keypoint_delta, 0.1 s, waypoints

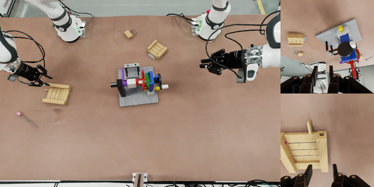R -590 837 393, 46 89 -6, 14 -1 99, 45. L 292 631 383, -73 63 26, -39 -8 -92, 27. Camera 932, -2 94 34, 100 2 0

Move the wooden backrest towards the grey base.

R504516498502499497500500506 L500500498501501505498501497
